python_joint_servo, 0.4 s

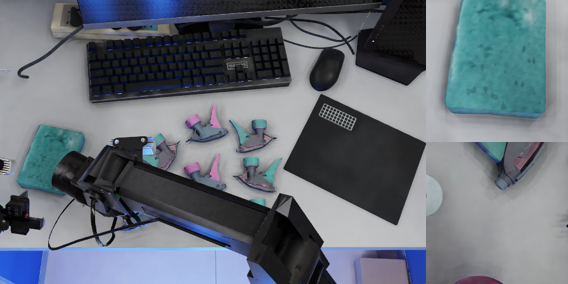R joints 61 128 110 -69 25 57, 276 46 57, 34 -18 -92, 1 -98 20, 31. L joints -11 42 29 -27 -2 -1, 259 261 123, 72 -12 -68, -16 -99 0, 44. Camera -8 -12 870, 43 -8 -90, -3 -100 7
right.servo_j([1.067, 2.239, 1.914, -1.205, 0.429, 1.000])
right.gripper.move(0.031)
left.servo_j([-0.190, 0.733, 0.502, -0.468, -0.028, -0.016])
left.gripper.move(0.044)

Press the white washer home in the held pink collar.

right.servo_j([0.982, 2.428, 2.141, -1.412, 0.205, 0.982])
right.gripper.move(0.018)
left.servo_j([-0.183, 0.724, 0.491, -0.426, -0.014, 0.006])
left.gripper.move(0.045)
